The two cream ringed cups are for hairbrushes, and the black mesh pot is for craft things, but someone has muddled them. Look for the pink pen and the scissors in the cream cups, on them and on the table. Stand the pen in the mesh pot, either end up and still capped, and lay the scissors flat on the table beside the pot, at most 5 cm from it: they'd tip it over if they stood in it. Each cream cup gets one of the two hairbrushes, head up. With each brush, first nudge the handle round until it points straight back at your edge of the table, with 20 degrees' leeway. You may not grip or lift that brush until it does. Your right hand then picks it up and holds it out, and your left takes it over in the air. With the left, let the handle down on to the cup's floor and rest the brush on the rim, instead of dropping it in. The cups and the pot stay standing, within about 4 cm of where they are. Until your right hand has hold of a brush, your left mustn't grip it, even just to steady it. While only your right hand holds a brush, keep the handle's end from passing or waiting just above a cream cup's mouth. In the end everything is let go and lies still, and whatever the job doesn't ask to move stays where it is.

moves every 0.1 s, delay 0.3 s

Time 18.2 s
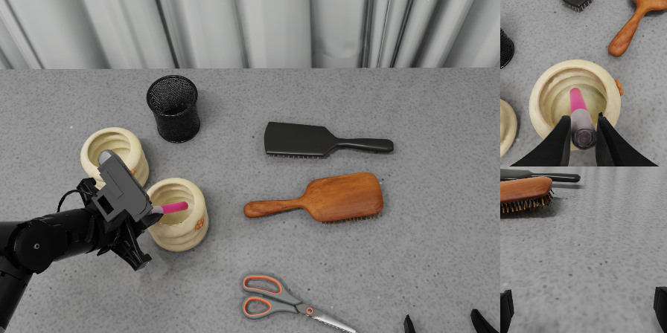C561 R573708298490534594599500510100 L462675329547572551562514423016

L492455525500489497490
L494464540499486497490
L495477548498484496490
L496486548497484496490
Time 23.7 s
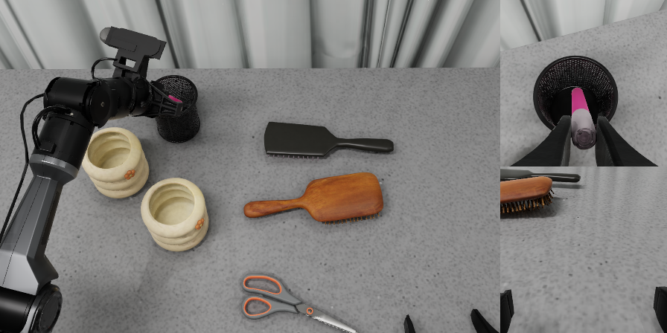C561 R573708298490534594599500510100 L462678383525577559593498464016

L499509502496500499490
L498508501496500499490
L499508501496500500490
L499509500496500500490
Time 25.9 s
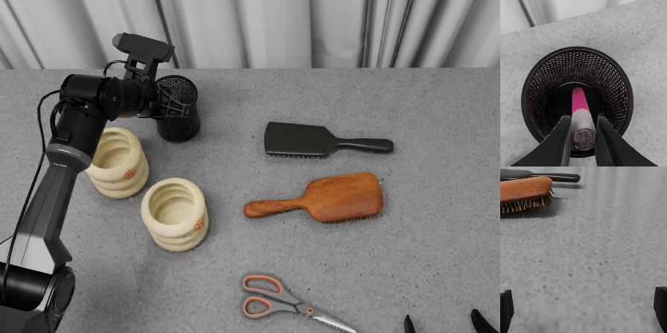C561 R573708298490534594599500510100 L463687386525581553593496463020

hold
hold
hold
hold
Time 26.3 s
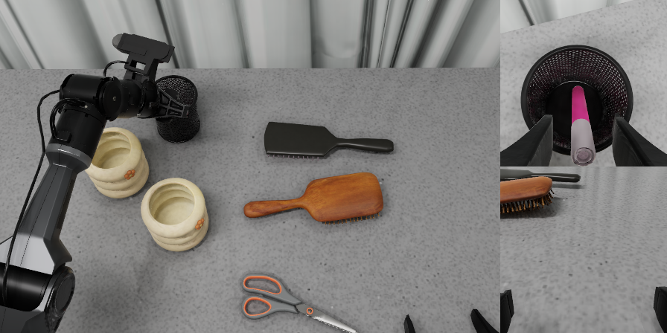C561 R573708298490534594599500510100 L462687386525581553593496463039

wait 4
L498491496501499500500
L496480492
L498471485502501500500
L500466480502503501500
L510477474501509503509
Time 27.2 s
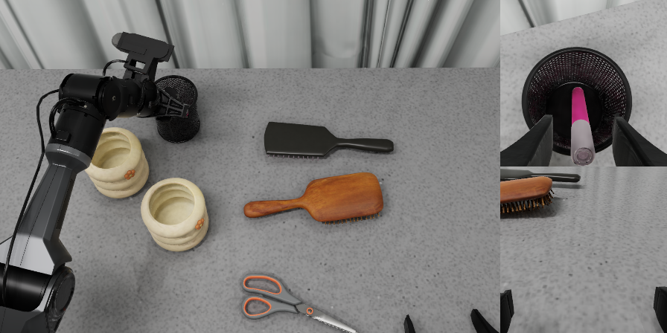C561 R573708298490534594599500510100 L462685385525580554593495463039

L520491470500514506509
L530505467498519507513
L535515466497520507509
L529516472497517506500
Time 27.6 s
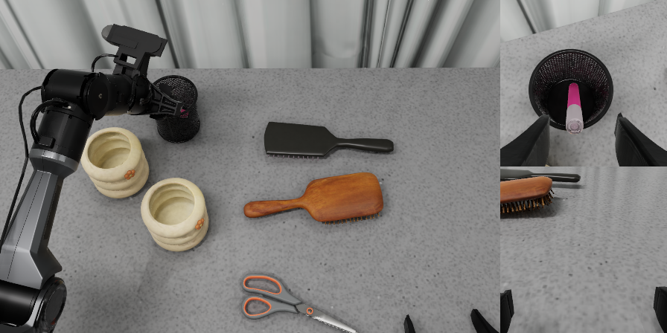C561 R573708298490534594599500510100 L463675379527579554591498458048

L527517472497517506509
L527516470497518506509
L525515473497516505505
L525516469497517505509
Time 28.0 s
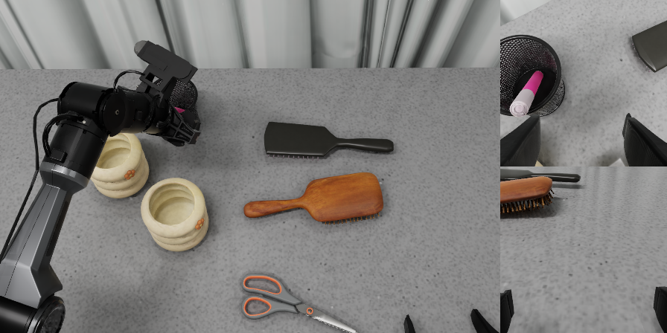C561 R573708298490534594599500510100 L473678369531583547580503441060

L525518466496518505508
L522517469496516505500
L522518467496517505509
L521520463496519505509
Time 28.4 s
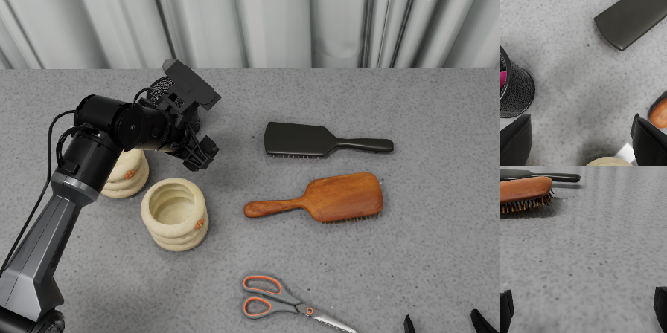C561 R573708298490534594599500510100 L480680360535585540568507427072

L519519467496517505505
L519519464496518505509
L519520461496519505509
L516520465495517504505
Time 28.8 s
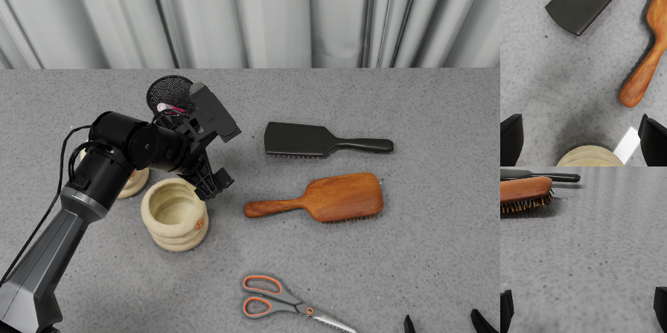C561 R573708298490534594599500510100 L486683350537587532553509415080

L515520463495518504508
L515521459495519505508
L513521462495517505500
L512522460495518505505
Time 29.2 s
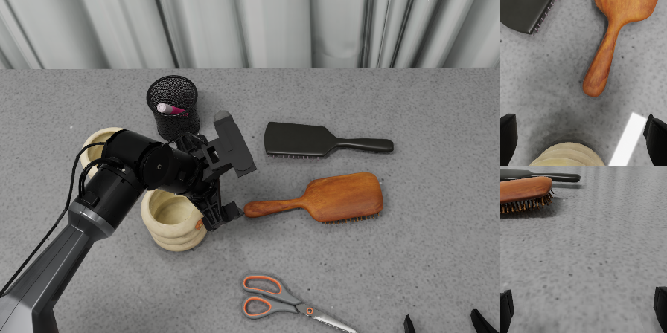C561 R573708298490534594599500510100 L491686341539588525536510407092

L511523457494519505500
L510521462494517504500
L508521462494516504500
L506520464494515504500
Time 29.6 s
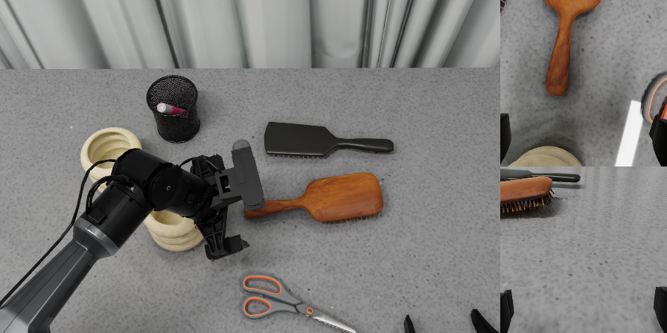C561 R573708298490534594599500510100 L494689329540590518518511402099

L505521466494514504500
L505520470494512504500
L503518477494509504500
L503517479494507504500
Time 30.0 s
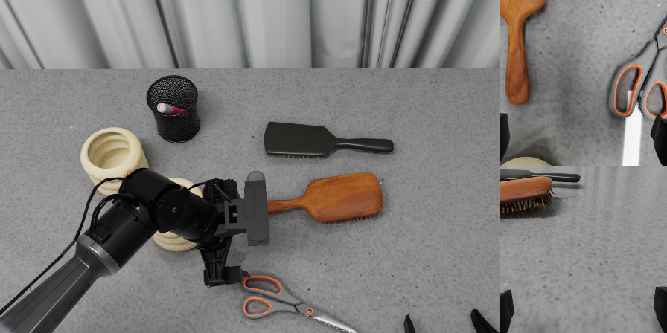C561 R573708298490534594599500510100 L496691320541591511502511401099

L502516480494507504500
L502517480493507504500
L501517481493506504500
L501518480493506504500
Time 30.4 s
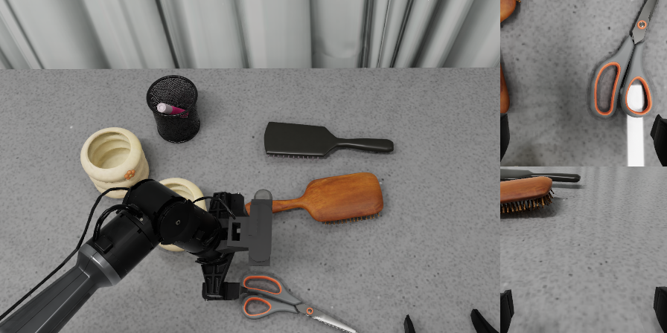C561 R573708298490534594599500510100 L497692316540591508494512401099

L500517480493506504500
L501517481493506504500
L501516484493505503500
L500516486493503503500
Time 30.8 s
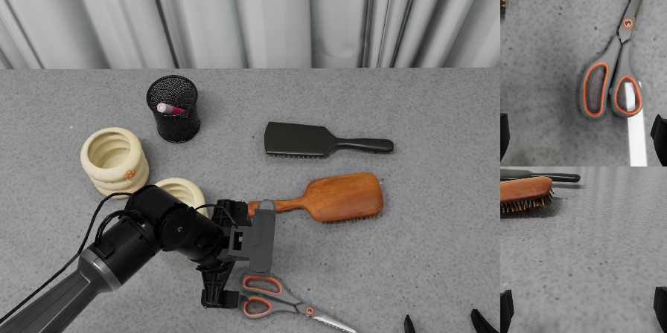C561 R573708298490534594599500510100 L497693313540591506489512401099

L500515488493502504500
L500515490494502504500
L500515490494502504500
L500515490494501504500
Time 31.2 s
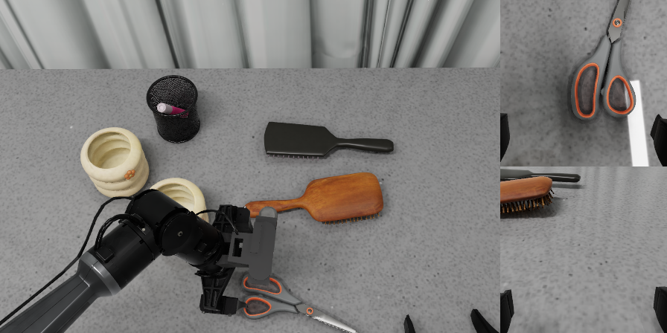C561 R573708298490534594599500510100 L497693312540591505487511402099

L499514492494501503500
L500512494495501503500
L500508497496500502500
L500504499
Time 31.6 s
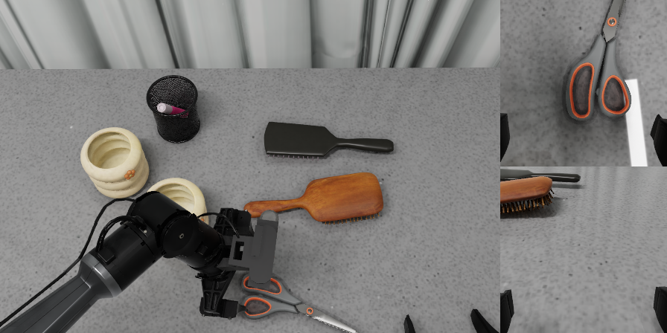C561 R573708298490534594599500510100 L497695310539592503485509402099

hold
hold
hold
hold
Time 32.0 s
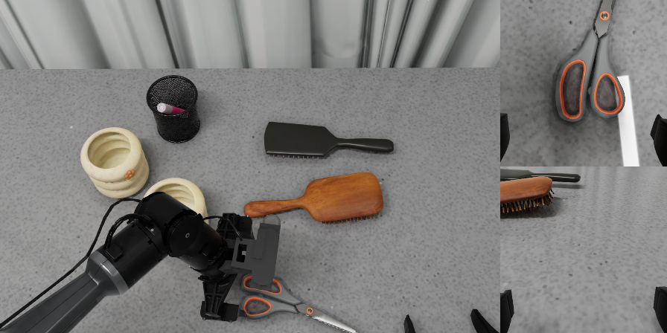C561 R573708298490534594599500510100 L497697309537593499485505401099

L502508499
L505516498499500501500
L508526497498501502500
L510529498
L509525499499500501500
L508521500
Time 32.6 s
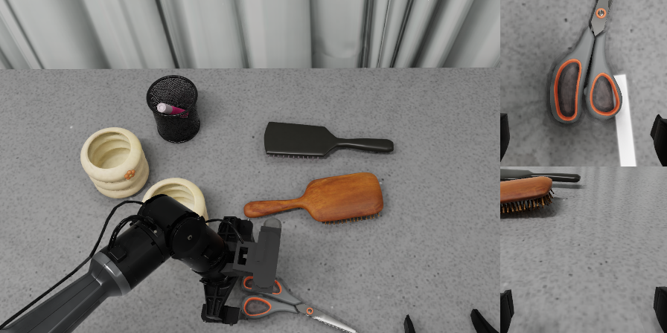C561 R573708298490534594599500510100 L498701308535593497484503401099

L507517500500501500500
L506515500
L505513501
L504509501
